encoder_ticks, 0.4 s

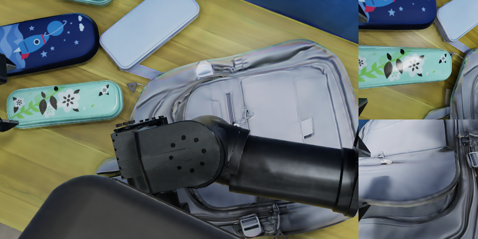R joints -54 -8 105 -100 58 -24 103, 264 25 114, 44 -28 -85, -45 75 -49, 61. L joints 57 40 21 -121 -7 19 -53, 187 363 75, 25 -41 -88, -86 -52 0, 97. Camera 156 14 914, 15 7 -99, 43 -90 0
1432,1956,3239,905,2707,1777,3216,61,2691,2502,2292,667,1973,2270,1446,97

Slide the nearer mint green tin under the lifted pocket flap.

1295,1876,3201,889,2483,1708,3120,60,2691,2502,2292,667,1973,2269,1446,96
